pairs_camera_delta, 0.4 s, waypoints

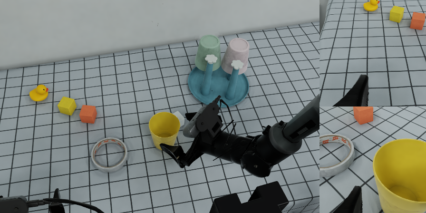R 44 61 765, -72 -17 67, 59 -65 48, 100. L -237 170 578, -14 -42 90, 99 -10 11, 93. Camera 730, 0 -60 -80

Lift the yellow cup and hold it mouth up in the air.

R: position x=-35 y=-6 z=+30 rotation rx=+2.2 ry=-2.9 rz=+1.9 grip=-6 | L: position x=+29 y=-60 z=+30 rotation rx=-9.5 ry=+11.2 rz=-8.2 grip=-9
